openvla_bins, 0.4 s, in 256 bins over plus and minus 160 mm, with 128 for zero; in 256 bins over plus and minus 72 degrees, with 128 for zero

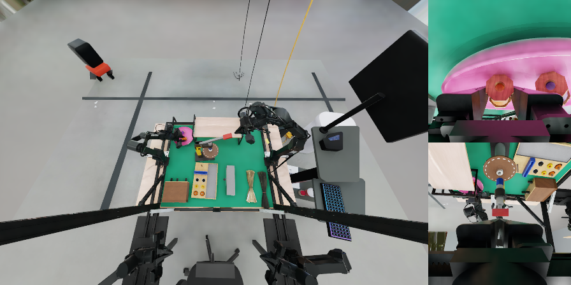R 132 -59 713, -74 34 59, 9 91 -41, 0. L -276 -31 1114, 67 11 73, -28 -88 39, 30. Camera 1024, 0 -41 -91

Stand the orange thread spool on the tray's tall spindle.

128 128 128 128 128 128 0 129 122 109 130 128 130 59
